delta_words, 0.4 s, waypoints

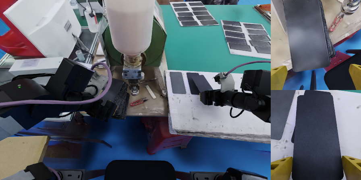R 342 463 272, -10 77 63, 99 2 14, 71. L -132 400 203, 27 87 42, 87 -3 -50, 91. Camera 561, -1 84 54, 100 1 0

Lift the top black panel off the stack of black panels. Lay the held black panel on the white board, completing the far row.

R right 28 up 1 away 16 tipaway 2 cw 9 tipright 1 close 6 L left 3 up 1 away 13 ccw 6 close 1
